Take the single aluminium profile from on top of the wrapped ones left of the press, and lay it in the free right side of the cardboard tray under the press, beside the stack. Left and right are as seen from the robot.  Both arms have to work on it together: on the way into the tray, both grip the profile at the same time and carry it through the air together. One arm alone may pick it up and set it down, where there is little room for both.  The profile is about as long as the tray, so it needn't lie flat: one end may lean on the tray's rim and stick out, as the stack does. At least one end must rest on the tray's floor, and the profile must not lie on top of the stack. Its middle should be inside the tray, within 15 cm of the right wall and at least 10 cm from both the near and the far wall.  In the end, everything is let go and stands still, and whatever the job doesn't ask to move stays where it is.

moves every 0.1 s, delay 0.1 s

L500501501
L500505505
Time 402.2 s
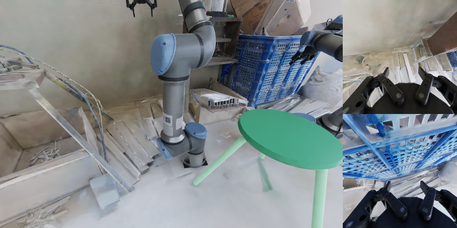C532 R732565519493587549599500514087 L466494483495588547599498514088

L501511510
L502517516499499500500
L503524520499498500500
L504531525498497499500
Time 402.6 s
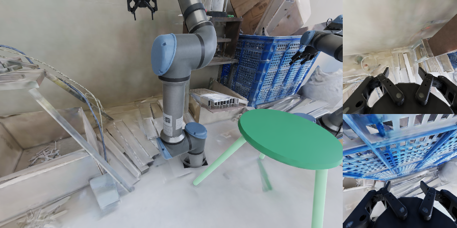C532 R732565519493587549599500514087 L466499488495588546599498515088

L506538527
L509544530498498499500
L512551531499497500500
L515557531498497500500
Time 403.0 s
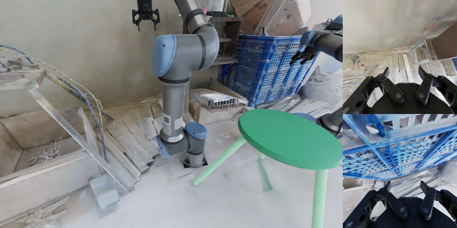C532 R732565519493587549599500514087 L469515499494590544598497519088

L518564529499497500500
L522570526498497500500
L525575522499496500500
L527579517499496501500
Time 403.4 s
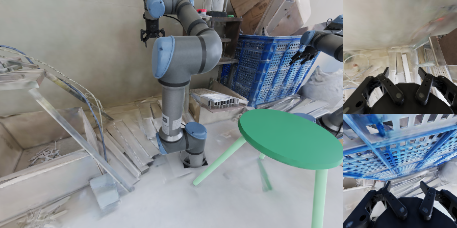C532 R732565519493587549599500514087 L477544509492590542597498523088

L528582512499496501500
L530585506499496501500
L530585500500496500500
L529586493500496501500
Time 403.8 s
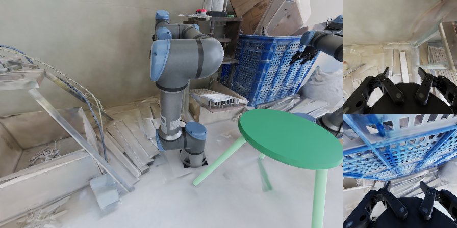C532 R732565519493587549599500514087 L488575511489591541596499528088

L527585487500496501500
L526582482501497501500
L523578478501497501500
L521573475501497501500
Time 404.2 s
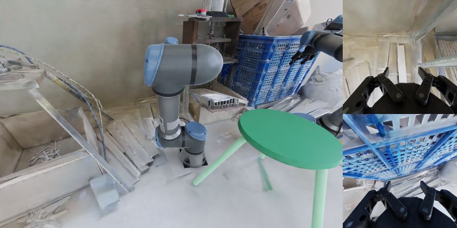C532 R732565519493587549599500514087 L496601505487590541595499532088

L517568473501497501500
L514562472502497500500
L510555472
L508547473501498501500
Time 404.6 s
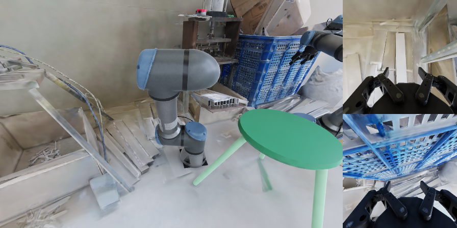C532 R732565519493587549599500514087 L501625496485590541593499536088

L505539476
L504531480501498501500
L502522485
L502513491
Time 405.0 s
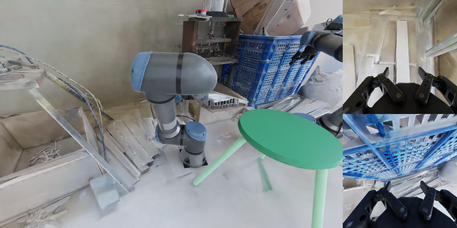C532 R732565519493587549599500514087 L503637487483589542593500537088

L500505497
hold
hold
hold
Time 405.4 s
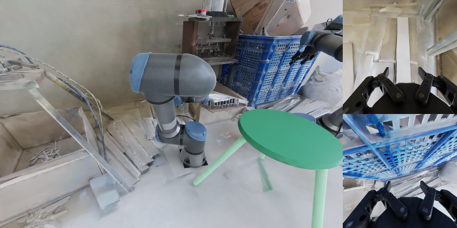C532 R731565519493587549599500514087 L503638487483589542593500537088

hold
R495500497500499500500 L500504501
R489500494500498500500 L500508501
R485499492499497499500 L500512502
R485499492499496499500 L500512502
R485499492499496499500 L500513502
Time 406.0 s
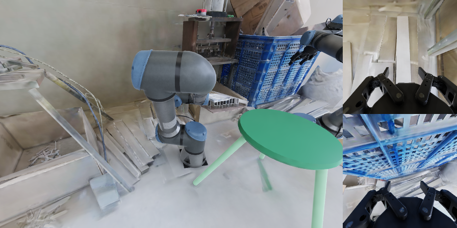C532 R727565517492587548598499518087 L503642488483589542593500537088

R486499493500496500500 L500512501
R485500493500497500500 L500512501
R486500493500497500500 L500511502
R484499492499497500500 L500512502
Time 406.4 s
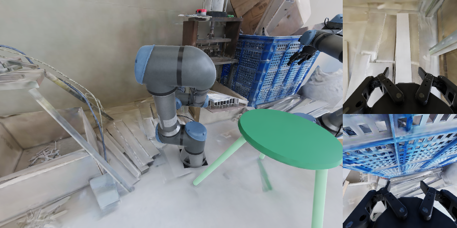C532 R722565515490587548598499521087 L503646488483589542593500537088

R485499492499497499500 L500512502
R485499492499497499500 L500513501
R486499492500497499500 L499512501
R486500492500496500500 L499511501
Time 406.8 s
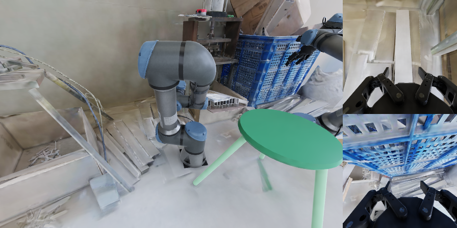C532 R716565511489588546597498526087 L503650489483589542593500537088

R486500492500496500500 L500510502
R485500492499496500500 L500510502
R485500493499497500500 L500510501
R486500493499497499500 L500508500
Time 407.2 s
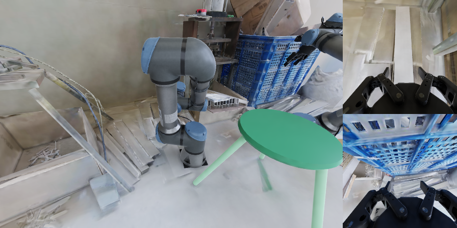C532 R711564509487588545595499530087 L502654490483589542593500537088

R486499492500497499500 L500505500
R485499492500497499500 L500504501
R486499492500497500500 L500503501
R486500493499497500500 L501502500500500500460
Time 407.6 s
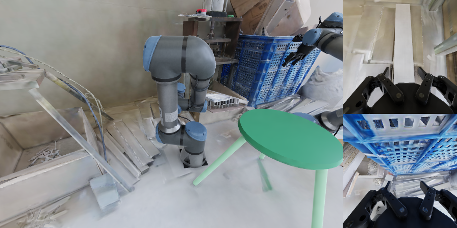C532 R706564506486588545594498533087 L502655490483589542593500537088

R486500492499497500500 L500501499500500500460
R484500492499496499500 L500501499500500500460
R486500492500497499500 L500500500500500500460
R486500493500497499500 L500500500500500500460
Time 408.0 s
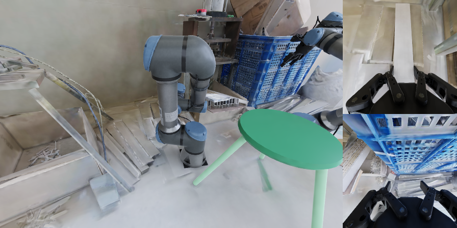C532 R701564504485589543593498538087 L503655490483589542593500537060

R486500492499497500500 L500500500500500500460
R485499492499496500500 L500500500500500500460
R486499492499497500500
R486498493500497500500 L500497499
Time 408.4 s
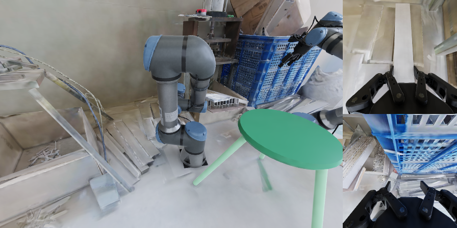C532 R696564501483589542591498541087 L503655490483589542593500537060

R486499492500497499500 L500494498
R485499492500496499500 L499492498
R485500492500496499500 L499492499500499500490
R486500492499497500500 L499492499
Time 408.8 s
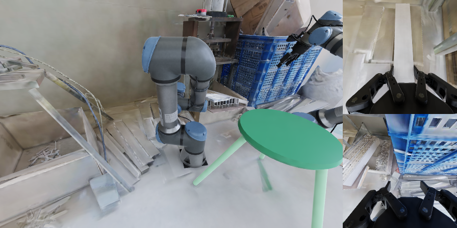C532 R691564498482590541589497545087 L502653489483589542593500537060

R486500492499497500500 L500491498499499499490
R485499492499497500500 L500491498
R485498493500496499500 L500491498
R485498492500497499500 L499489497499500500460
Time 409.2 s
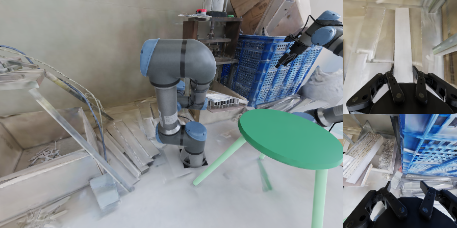C532 R685564495481590539587497549087 L502650489483590541592500538049

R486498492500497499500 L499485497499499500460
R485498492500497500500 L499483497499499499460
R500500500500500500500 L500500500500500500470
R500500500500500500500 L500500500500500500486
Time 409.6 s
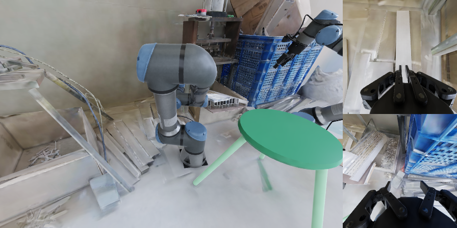C532 R681563493481590538586497552087 L502645488483590540592500539006

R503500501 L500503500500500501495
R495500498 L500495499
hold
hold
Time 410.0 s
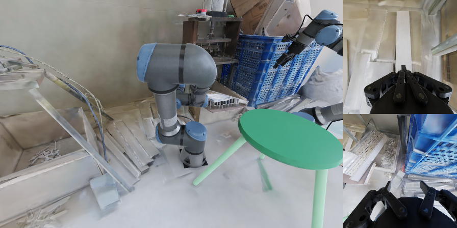C532 R682564494481591538586497551087 L502646488483590540592500539000

hold
hold
L500500500500500500540
L500500500500500500540
L500500500500500500540
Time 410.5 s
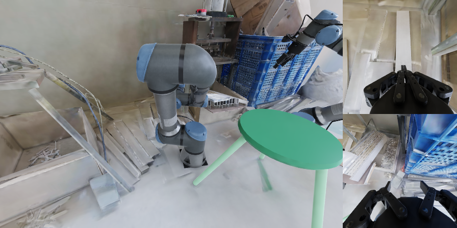C532 R682564493481590538586497551087 L502646488483590540592500539022

L500500500500500500540
L500500500500500500540
L500500500500500500540
L500500500500500500533
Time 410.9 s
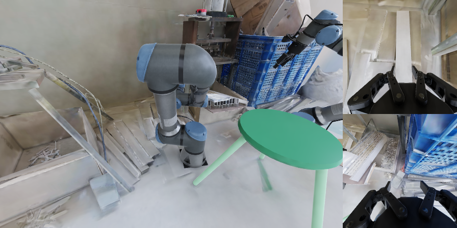C532 R682564494481590538586497551087 L502646488483590540592500539069

L500500500500500500519
L500500500500500500506
hold
hold
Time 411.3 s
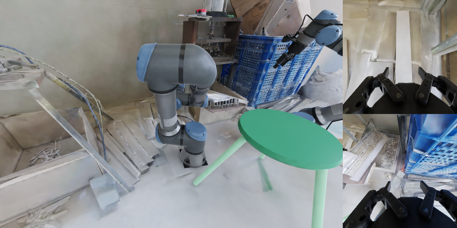C532 R682564494481590538586497551087 L502646488483590540592500539088

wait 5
R496500498500499500500 L500506501
R491499495500498500500 L500512501
R487499493499497500500 L500517502501500500500
R490500494 L500513501
R490499494499498499500 L501513502
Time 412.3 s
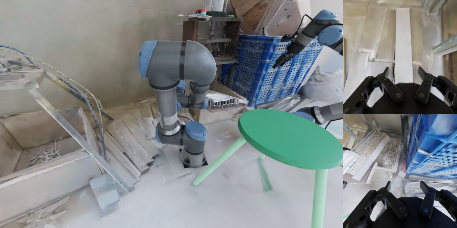C532 R678564492480591537584497553087 L502651488483590541592500539088

R489499494500497499500 L501513502501500500500
R486499492500496499500 L501512502
R486499492500496500500 L500508501
R486499492499497500500 L500503501500500500460
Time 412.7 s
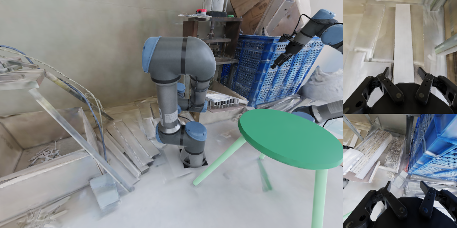C532 R673563489479591536582496557087 L502655489483589541592500539087

R486499493499497500500 L500502500500500500460
R486498493499497499500 L500500500500500500460
R486499492500497499500 L500500500500500500460
R491499495 L500500500500500500460
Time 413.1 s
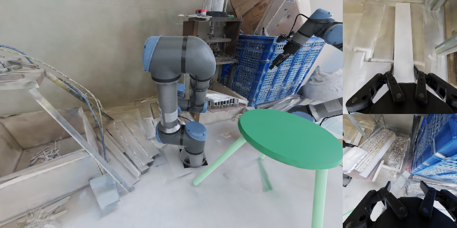C532 R668563486478591534580496560087 L502655489483589541592500539060

R496499497 L500500500500500500460
R495500497499498500500 L500496499500500500460
R490500494 L499492498
R485499492499496500500 L499489498
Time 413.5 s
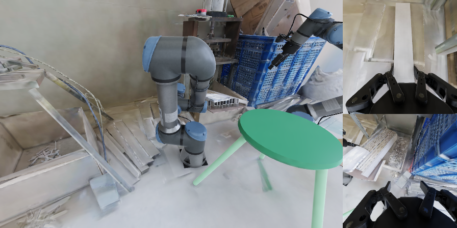C532 R665563485478592533578497562087 L502654488483589541592500539060

R485499492500497499500 L499488499
R486498493500496499500 L499488498499499500490
R487498493500497500500 L499489498
R488498494499497500500 L499487498
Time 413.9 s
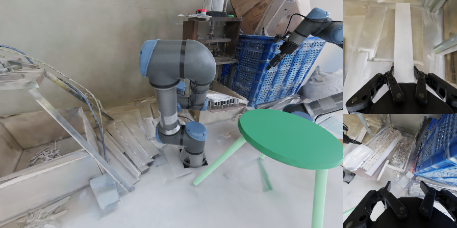C532 R661563483477592532576496565087 L502650487482590540592500540060

R488499494 L499485498500499499490
R489499494499498499500 L499482497
R489499494500497500500 L499483497499499499490
R490499494500497500500 L499483497
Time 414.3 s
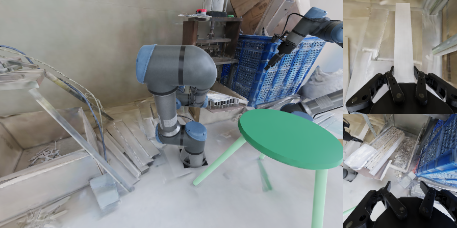C532 R656563480476592531574497567087 L501645486482590539591500541060

R489499494500497500500 L499483497499499499490
R489500494 L499483496
R490499495499498499500 L499484497499498499490
R490499495499498499500 L499484497
